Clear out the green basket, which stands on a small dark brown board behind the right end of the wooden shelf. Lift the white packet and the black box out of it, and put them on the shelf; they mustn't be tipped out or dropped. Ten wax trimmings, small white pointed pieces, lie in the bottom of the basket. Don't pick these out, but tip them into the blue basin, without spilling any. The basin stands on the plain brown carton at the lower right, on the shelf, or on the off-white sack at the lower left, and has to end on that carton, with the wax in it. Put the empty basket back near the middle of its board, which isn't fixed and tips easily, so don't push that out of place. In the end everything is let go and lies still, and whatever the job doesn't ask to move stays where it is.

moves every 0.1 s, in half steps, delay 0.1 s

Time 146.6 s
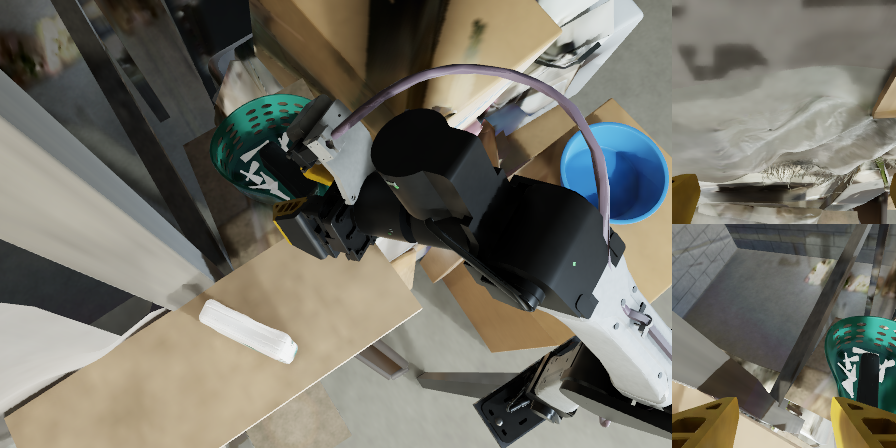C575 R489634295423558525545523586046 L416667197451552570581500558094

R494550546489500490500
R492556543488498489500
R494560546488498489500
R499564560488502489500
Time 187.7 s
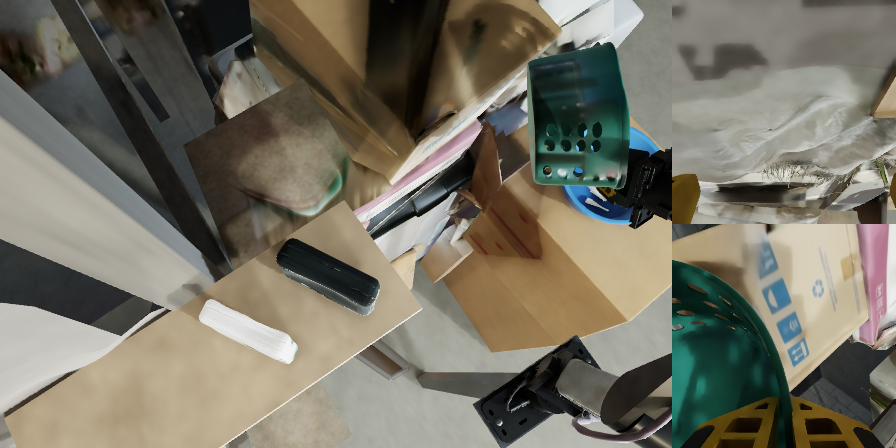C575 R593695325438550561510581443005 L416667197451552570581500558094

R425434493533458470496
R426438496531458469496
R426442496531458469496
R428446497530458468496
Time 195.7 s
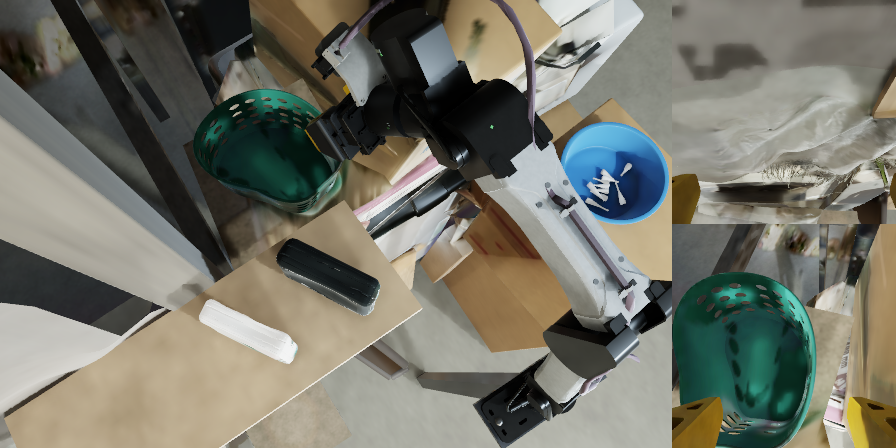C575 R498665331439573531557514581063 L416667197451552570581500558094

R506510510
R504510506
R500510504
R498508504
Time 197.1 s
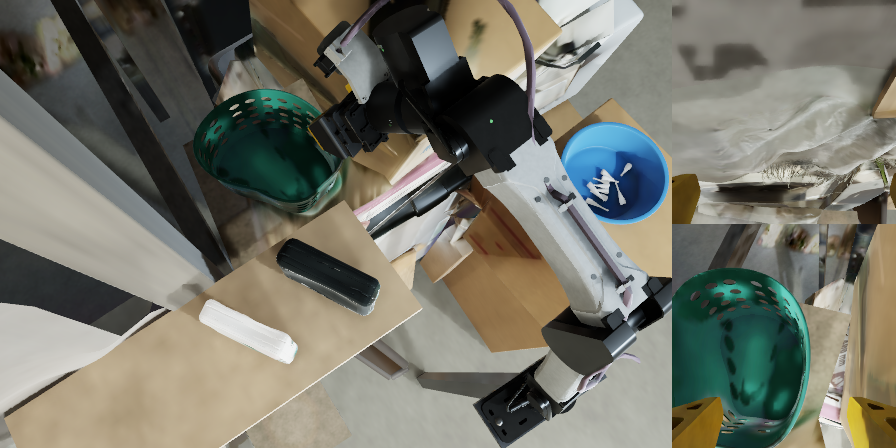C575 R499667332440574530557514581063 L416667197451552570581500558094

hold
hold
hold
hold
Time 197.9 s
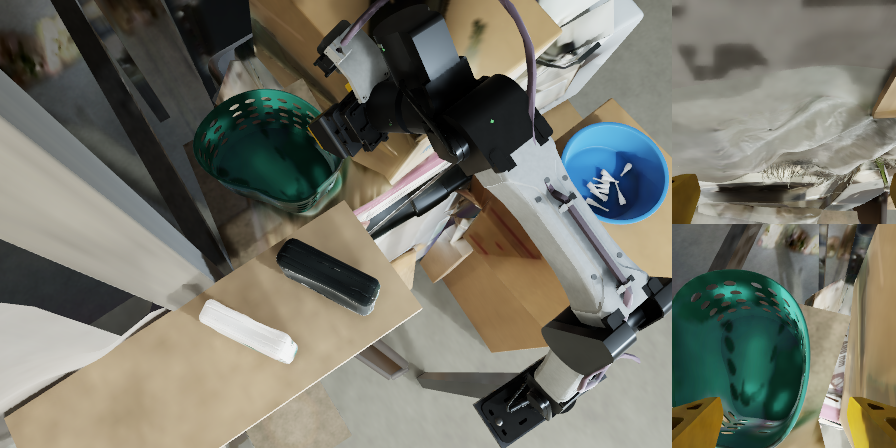C575 R499666332439574530557514581063 L416667197451552570581500558094

hold
hold
hold
hold
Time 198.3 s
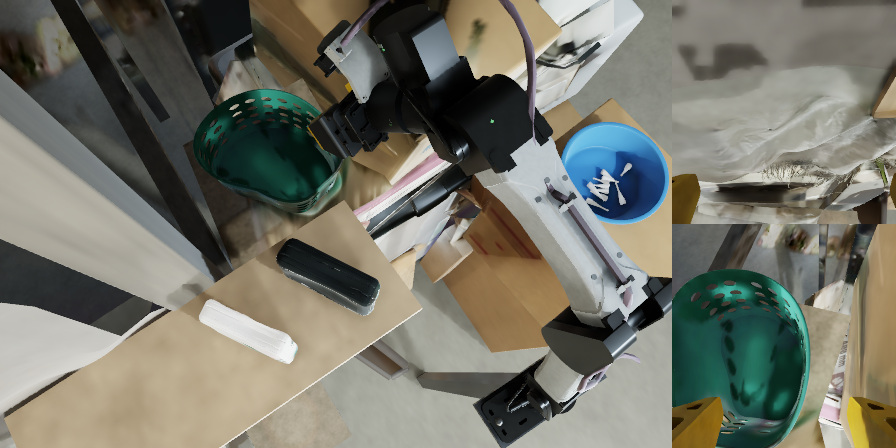C575 R499666332439574530557514581063 L416667197451552570581500558094

done
